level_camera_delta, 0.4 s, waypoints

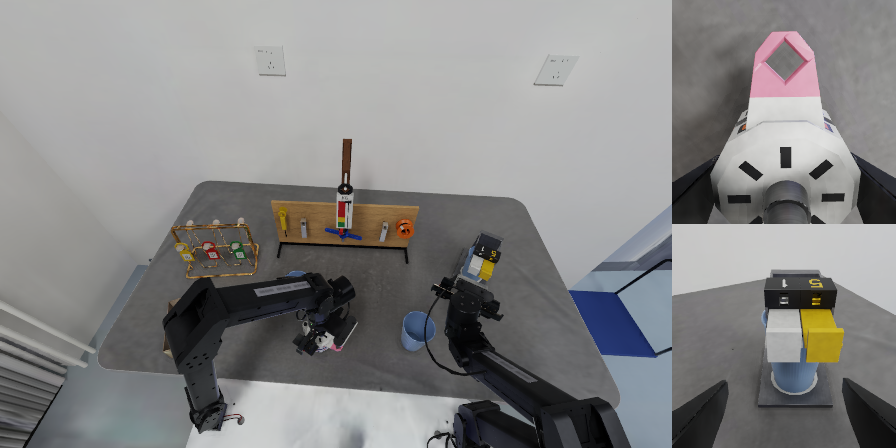R 372 699 407, 50 26 83, 86 0 -52, 69. L -40 797 305, -1 100 -1, -54 -2 -84, 74. Camera 845, 1 75 67, 100 -1 0

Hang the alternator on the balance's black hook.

R500500500500500500501 L513442528536469480488
